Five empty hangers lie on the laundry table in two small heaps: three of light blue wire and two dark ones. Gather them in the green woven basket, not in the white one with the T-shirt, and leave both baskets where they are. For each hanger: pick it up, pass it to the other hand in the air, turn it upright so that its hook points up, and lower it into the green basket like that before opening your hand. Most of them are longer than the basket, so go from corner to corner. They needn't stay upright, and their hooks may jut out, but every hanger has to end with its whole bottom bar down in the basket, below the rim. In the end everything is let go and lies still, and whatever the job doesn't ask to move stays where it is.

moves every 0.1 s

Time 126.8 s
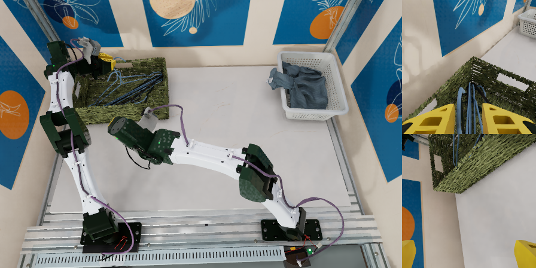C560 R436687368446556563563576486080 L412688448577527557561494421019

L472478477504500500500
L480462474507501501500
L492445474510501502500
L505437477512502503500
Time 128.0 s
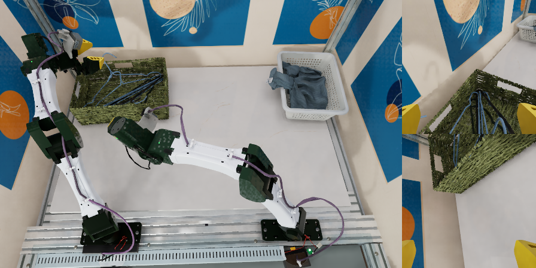C560 R436687368446556563563576486080 L404669439576523561562507422079

L504489495
L504489495
L503489496
L503491497
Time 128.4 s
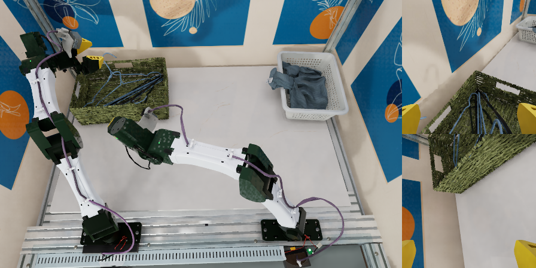C560 R436687368446556563563576486080 L405667438576523561561508422079

L502497499
L501501501
L501503501
L501503501
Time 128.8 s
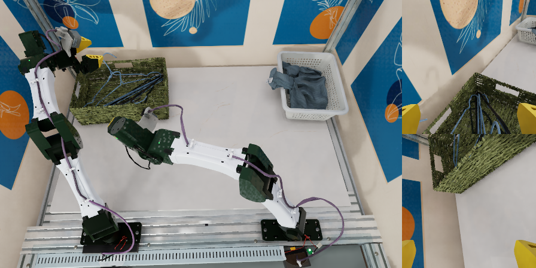C560 R436687368446556563563576486080 L405665437576522561561509421079

L501504502
L500504502
L500504501
L500504501
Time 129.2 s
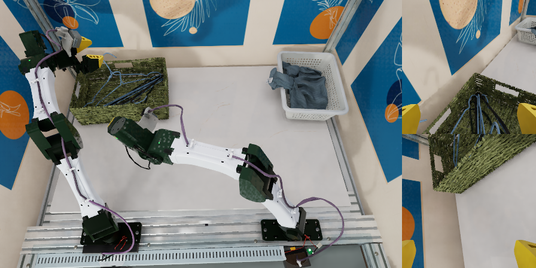C560 R436687368446556563563576486080 L406665437576522561561509421079

L499504501
L499504501
L499504501
L499504501
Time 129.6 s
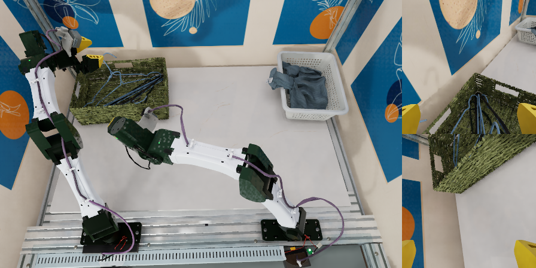C560 R436687368446556563563576486080 L406665437576522561561509421079

L499504501
L499503501
L499503501
L499503501
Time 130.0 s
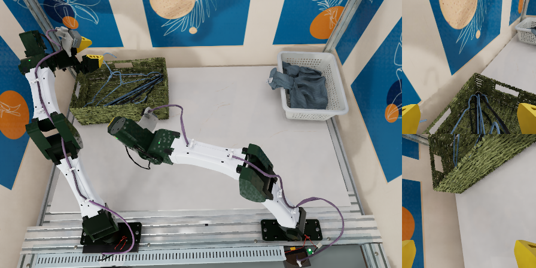C560 R436687368446556563563576486080 L406665437576522561561509421079

L499503501
L499503501
L500503501
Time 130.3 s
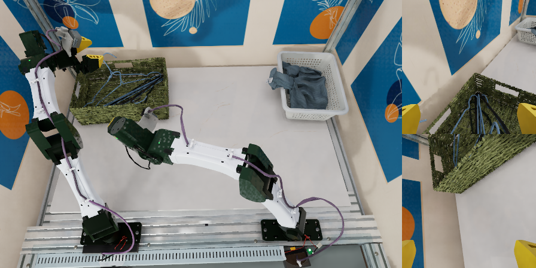C560 R436687368446556563563576486080 L406665437576522561561509421079

L500503501
L500503501
L500503501
L499503501
L500503501
L499503501
L499503501
done
